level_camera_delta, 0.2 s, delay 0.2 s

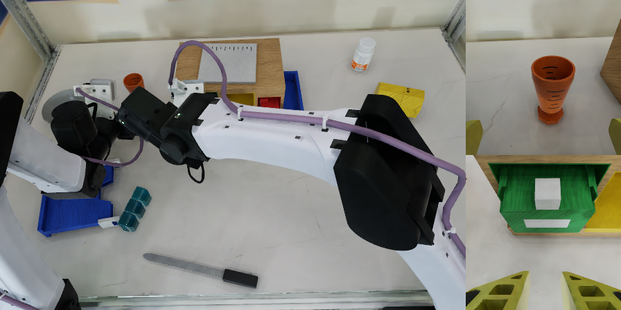R -101 526 402, -1 71 70, 100 0 2, 21. L -277 540 495, 10 26 96, 99 -2 -10, 92. Camera 619, -4 84 54, 100 5 0

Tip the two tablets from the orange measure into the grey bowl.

R500500500500500500499 L507491513506503502501
